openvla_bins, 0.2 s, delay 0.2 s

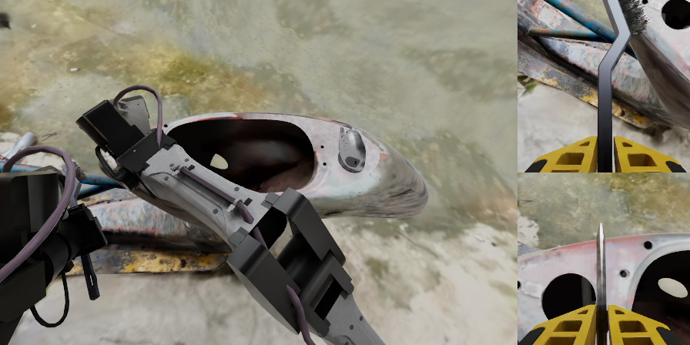R -242 -61 620, -29 -26 92, 93 -29 21, 6. L -296 85 469, -31 -8 95, 89 -38 25, 9. Camera 1168, 4 -48 -88

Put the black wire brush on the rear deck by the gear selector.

128 129 129 128 128 128 0 128 128 128 128 128 128 0
